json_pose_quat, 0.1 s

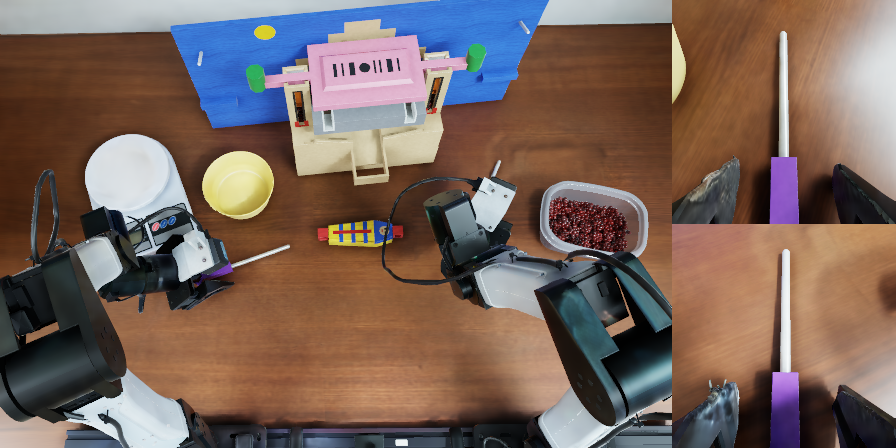R 365 -191 15, 65 -33 -68, -44 -90 2, 48. L 276 235 15, 25 -69 -68, -93 -35 1, 57. Camera 29 38 895, 35 1 -94, -1 -100 -1
{"right": {"position": [0.365, -0.191, 0.015], "rotation": [0.097, 0.894, -0.204, 0.388], "gripper": 0.048}, "left": {"position": [0.276, 0.235, 0.015], "rotation": [0.231, 0.756, -0.519, 0.325], "gripper": 0.057}}

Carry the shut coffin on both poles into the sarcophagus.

{"right": {"position": [0.365, -0.191, 0.016], "rotation": [0.095, 0.892, -0.205, 0.391], "gripper": 0.006}, "left": {"position": [0.276, 0.235, 0.016], "gripper": 0.016}}
